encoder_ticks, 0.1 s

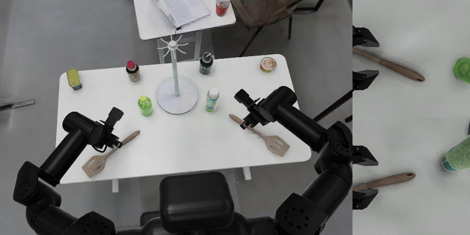R joints -61 -53 79 -87 -65 67 9, 453 -313 68, 11 10 -99, 61 -79 -1, 44. L joints -46 53 -59 -95 67 76 2, 416 296 64, 10 -11 -99, -56 -83 3, 45. Camera 57 33 1269, 35 -2 -94, -9 -100 -1
1357,1446,2944,1058,1311,2805,2147,44,1529,2655,1375,972,2812,2911,2072,45

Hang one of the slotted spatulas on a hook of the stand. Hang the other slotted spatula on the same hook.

1340,1430,2981,1041,1368,2777,2205,44,1470,2670,1281,944,2742,2872,1986,44
